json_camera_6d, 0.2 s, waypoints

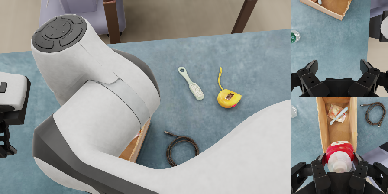R -107 80 596, 0 48 87, 91 37 -20, 56. L -302 82 592, -1 51 86, 8 86 -51, 85. Camera 866, 0 -48 -88
{"right": {"position": [-0.107, 0.080, 0.596], "rotation": [0.424, -0.791, 0.441, 0.906, 0.373, -0.202], "gripper": 0.056}, "left": {"position": [-0.302, 0.082, 0.592], "rotation": [0.997, -0.064, 0.049, 0.080, 0.858, -0.507], "gripper": 0.085}}

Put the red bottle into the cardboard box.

{"right": {"position": [-0.106, 0.101, 0.638], "rotation": [0.427, -0.794, 0.432, 0.904, 0.379, -0.197], "gripper": 0.017}, "left": {"position": [-0.302, 0.082, 0.592], "rotation": [0.997, -0.064, 0.048, 0.080, 0.858, -0.507], "gripper": 0.085}}
